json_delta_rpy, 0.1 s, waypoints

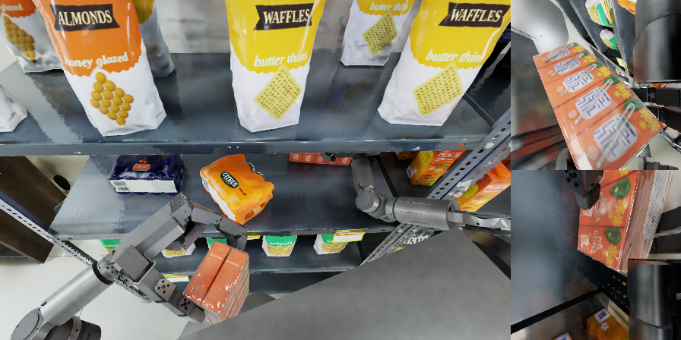R 534 -542 71, 17 -24 -96, -35 89 -29, 72, tips -106 -35 153, -143 -112 150, -121 -133 153, -51 -80 43, -35 -101 42. L 196 -4 250, -63 -48 -62, 73 -64 -24, 70, tips -104 8 160, -144 126 138, -110 134 145, -47 83 41, -29 104 41. Base. Head -20 50. Camera 32 -23 706, 61 -23 -76, -34 -94 1

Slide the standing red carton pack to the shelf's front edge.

{"right": {"position": {"x": 2.5, "y": -0.6, "z": 0.5}, "rotation": {"roll": 0.3, "pitch": 0.9, "yaw": 0.2}, "grip": 0.35, "index": {"index_x": 2.5, "index_y": 2.6, "index_z": -1.5}, "middle": {"middle_x": 2.9, "middle_y": 3.1, "middle_z": -1.5}, "ring": {"ring_x": -0.1, "ring_y": 0.0, "ring_z": -0.3}, "little": {"little_x": -0.3, "little_y": -0.2, "little_z": -1.0}}, "left": {"position": {"x": 0.1, "y": 0.0, "z": -0.3}, "rotation": {"roll": 0.3, "pitch": -0.1, "yaw": 0.1}, "grip": 0.27, "thumb": {"thumb_x": -0.6, "thumb_y": 1.1, "thumb_z": -0.1}, "index": {"index_x": -0.9, "index_y": 1.0, "index_z": -0.3}, "middle": {"middle_x": -0.9, "middle_y": 1.1, "middle_z": 0.0}, "ring": {"ring_x": -0.1, "ring_y": 0.1, "ring_z": -0.5}, "little": {"little_x": -0.4, "little_y": 0.3, "little_z": -1.4}}, "base": {"forward": 0.1, "left": 0.0, "turn_left": 0.0}, "head": {"pan": 0.3, "tilt": 0.0}}
